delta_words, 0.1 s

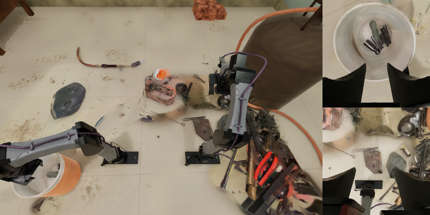R 314 635 470, 0 87 50, 100 -1 2, 87. L -528 686 84, -41 90 13, 29 -1 96, 47. Camera 944, 1 86 51, 100 -2 0

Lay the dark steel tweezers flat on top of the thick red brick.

R right 0 L left 5 up 7 near 4 tipleft 1 close 1
